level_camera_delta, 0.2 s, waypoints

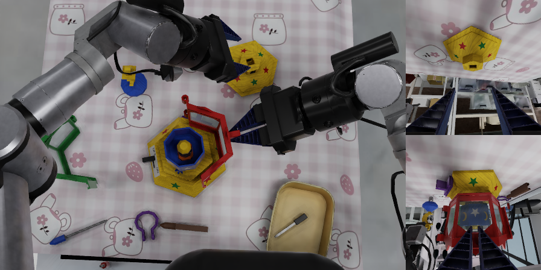R 57 841 180, -75 64 -15, 20 0 -98, 11. L 76 867 355, 59 79 17, -27 0 96, 62. Camera 968, 0 98 21, 100 0 0

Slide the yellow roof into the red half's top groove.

R500500500500500500489 L499513500500500500500
